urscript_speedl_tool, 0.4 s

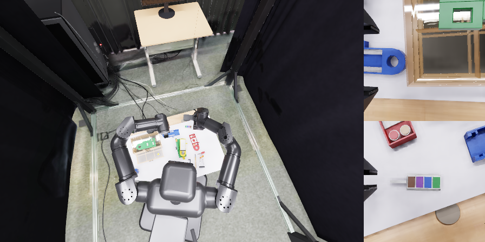R 158 1207 458, 0 100 -1, 8 1 100, 12. L -118 1197 385, 2 100 1, -24 0 97, 75. Camera 1294, 2 92 38, 100 -2 0

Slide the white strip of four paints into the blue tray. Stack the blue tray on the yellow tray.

speedl(in_tool([0.000, 0.000, 0.000, 0.00, 0.00, 0.00]), a=5) # right
rq_move(227) # right
speedl(in_tool([-0.007, 0.003, 0.008, 0.00, 0.02, 0.00]), a=5) # left
rq_move(71) # left
